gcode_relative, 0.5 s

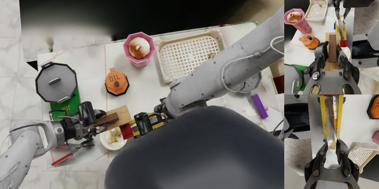R 256 -99 106, 2 21 -98, 99 -10 0, 26. L 324 86 152, -8 -86 -50, -100 10 -1, 24. Camera 181 19 1011, 19 -9 -98, -44 -90 0

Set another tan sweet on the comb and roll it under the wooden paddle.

T1 G91 G1 X-0.7 Y0.0 Z-18.6 A0.0 B0.0 C0.0 S17.7
T2 G91 G1 X-0.4 Y0.0 Z-0.1 A0.0 B0.0 C0.0 S0.1
